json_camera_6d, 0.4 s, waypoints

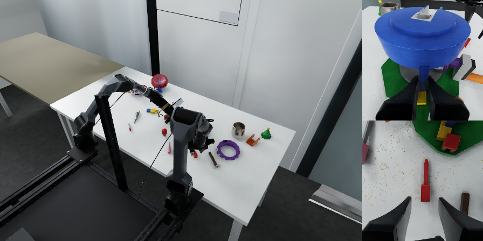R 77 157 1230, -9 60 79, 96 -17 24, 41. L 15 15 1401, 72 69 -6, -54 52 -66, 12. Camera 948, 1 -77 -63
{"right": {"position": [0.077, 0.157, 1.230], "rotation": [-0.278, -0.779, 0.562, 0.956, -0.170, 0.238], "gripper": 0.041}, "left": {"position": [0.015, 0.015, 1.401], "rotation": [0.424, -0.513, -0.746, -0.543, 0.515, -0.663], "gripper": 0.012}}

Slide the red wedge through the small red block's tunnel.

{"right": {"position": [0.074, 0.174, 1.253], "rotation": [-0.279, -0.779, 0.562, 0.956, -0.172, 0.236], "gripper": 0.040}, "left": {"position": [0.015, 0.015, 1.401], "rotation": [0.423, -0.513, -0.746, -0.544, 0.515, -0.663], "gripper": 0.000}}
